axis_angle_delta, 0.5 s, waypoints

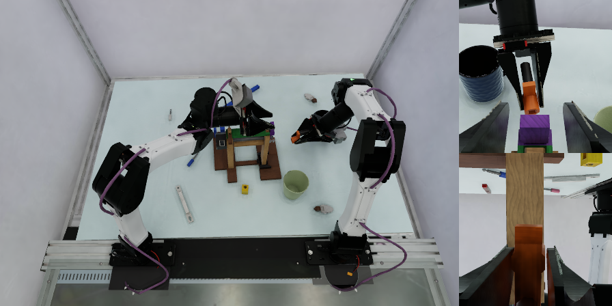R 340 -200 139, -17 63 -76, -97 -23 3, 20. L 325 -93 269, 7 -100 4, -100 -7 0, 36. Camera -185 7 961, 50 2 -87, 0 -100 -3

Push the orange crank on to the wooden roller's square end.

right position: 0.2 0.0 1.9; rotation: 0.57 0.10 -0.82 4.0; gripper: 0.1
left gripper: 3.6
